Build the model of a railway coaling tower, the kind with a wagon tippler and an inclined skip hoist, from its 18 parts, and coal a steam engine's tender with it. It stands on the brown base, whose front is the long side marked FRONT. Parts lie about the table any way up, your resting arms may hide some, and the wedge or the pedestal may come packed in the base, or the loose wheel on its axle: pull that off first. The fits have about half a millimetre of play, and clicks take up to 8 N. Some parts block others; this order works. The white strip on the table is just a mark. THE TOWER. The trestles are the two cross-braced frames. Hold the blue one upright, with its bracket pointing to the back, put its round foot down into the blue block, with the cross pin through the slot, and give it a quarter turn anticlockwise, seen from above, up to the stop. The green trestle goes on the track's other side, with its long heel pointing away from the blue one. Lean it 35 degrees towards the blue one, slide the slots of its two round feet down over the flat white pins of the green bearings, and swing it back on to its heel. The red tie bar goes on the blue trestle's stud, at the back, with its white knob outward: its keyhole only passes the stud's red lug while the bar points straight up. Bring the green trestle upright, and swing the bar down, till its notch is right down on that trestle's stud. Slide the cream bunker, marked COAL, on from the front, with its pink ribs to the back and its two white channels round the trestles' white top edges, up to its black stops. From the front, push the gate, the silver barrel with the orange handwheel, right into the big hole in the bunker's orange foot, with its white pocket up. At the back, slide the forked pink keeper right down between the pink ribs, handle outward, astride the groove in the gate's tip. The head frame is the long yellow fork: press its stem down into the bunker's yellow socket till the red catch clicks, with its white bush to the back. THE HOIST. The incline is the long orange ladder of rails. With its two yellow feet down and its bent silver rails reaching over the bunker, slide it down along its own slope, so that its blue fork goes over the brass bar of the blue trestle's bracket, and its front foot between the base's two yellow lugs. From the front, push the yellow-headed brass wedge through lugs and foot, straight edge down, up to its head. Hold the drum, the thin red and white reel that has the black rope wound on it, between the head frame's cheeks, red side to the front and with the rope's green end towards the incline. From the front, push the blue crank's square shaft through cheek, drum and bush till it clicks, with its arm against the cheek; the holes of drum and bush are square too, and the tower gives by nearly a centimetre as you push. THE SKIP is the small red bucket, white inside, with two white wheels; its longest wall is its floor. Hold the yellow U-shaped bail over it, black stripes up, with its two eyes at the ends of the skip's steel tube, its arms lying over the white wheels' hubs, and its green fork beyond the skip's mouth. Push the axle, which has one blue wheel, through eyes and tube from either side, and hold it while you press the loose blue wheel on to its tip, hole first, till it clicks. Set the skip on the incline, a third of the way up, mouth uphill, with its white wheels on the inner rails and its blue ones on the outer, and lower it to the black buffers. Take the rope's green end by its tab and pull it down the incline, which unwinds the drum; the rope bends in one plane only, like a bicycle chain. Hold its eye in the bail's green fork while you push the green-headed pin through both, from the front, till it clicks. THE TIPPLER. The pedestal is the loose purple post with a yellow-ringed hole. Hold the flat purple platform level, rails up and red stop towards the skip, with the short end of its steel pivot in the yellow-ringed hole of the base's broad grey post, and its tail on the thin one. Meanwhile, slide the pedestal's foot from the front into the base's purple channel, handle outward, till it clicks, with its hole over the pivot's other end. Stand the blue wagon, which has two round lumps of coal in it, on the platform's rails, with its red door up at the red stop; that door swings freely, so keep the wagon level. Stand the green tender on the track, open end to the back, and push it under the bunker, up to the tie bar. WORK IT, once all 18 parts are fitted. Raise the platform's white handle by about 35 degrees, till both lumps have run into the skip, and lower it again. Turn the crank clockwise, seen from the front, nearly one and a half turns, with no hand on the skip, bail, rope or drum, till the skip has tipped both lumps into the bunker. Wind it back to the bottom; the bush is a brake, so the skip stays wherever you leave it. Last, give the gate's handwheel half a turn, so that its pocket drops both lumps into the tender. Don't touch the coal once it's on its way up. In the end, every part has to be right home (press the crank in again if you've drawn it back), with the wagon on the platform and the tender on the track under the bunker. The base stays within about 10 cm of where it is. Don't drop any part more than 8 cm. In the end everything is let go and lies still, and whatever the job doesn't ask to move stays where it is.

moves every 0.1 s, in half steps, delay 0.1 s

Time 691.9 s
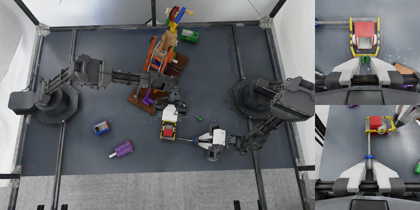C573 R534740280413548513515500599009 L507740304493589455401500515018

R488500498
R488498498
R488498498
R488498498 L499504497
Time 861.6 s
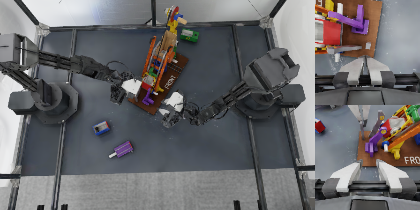C573 R495730319426551544551501586031 L462735333533594491461505408001

R488504514503502499500
R489506512
R488506509
R492502507
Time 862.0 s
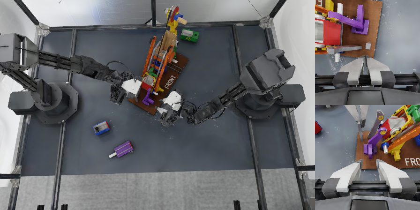C573 R494731321427551545553501585031 L462735333533594491461505408001

R494498503
R497496501
hold
R497496501
R497496501
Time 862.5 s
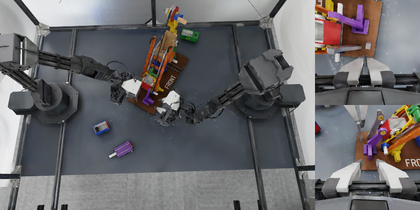C573 R493732321427551545552500585031 L462735333533594491461505408001

R499496502
hold
hold
hold
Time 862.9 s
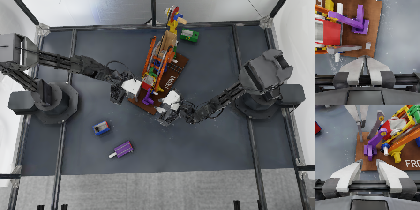C573 R493731321426551545552500585031 L462735333533594491461505408001

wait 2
L503506499
L504512500
L504510500
L503512499
L505514498
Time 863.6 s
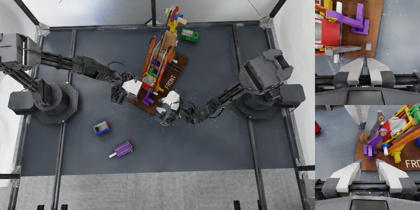C573 R493731321426551545552500585031 L462737333533594491461505408001

L503512499
L504512497
L504514497
L503512499
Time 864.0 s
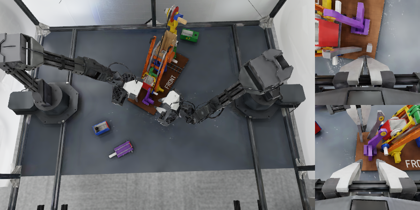C573 R493731321426551545552500585031 L463739333533594492461505408001

L501510498
L499508497
L499508497
L497510496
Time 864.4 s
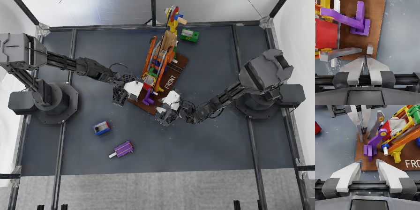C573 R493731321426551545552500585031 L463740333533594492461505408001

L499510497
L499510497
L499510497
L500500500
